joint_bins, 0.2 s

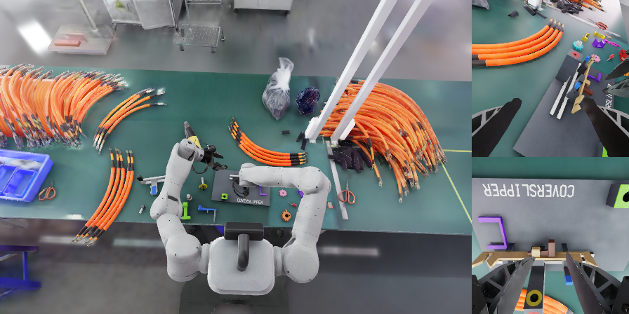R joints 14 -73 -39 -96 -10 -4 52, 440 -29 104, 26 -1 -97, 6 100 1, 45. L joints 40 -61 -53 -55 -10 32 -76, 549 100 150, 11 -74 -66, -90 -36 25, 82. Camera -104 26 1395, 48 0 -88, 3 -100 1

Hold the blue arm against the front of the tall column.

134 130 130 124 132 124 132 183 128 128 128 128 128 128 128 255
